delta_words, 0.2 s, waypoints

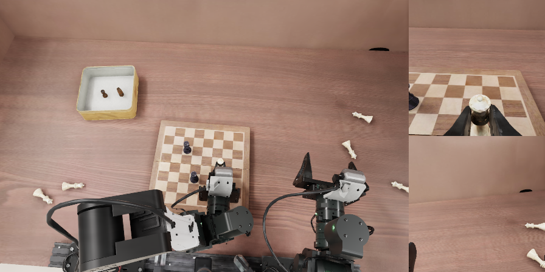R 291 621 222, 19 4 98, 98 7 -19, 96. L 41 718 247, 7 18 98, 100 -3 -7, 16. Camera 809, 0 90 43, 100 0 0

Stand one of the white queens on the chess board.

R up 1 tipaway 0 L left 9 up 2 near 2 tipaway 1 ccw 1 tipleft 1 close 16
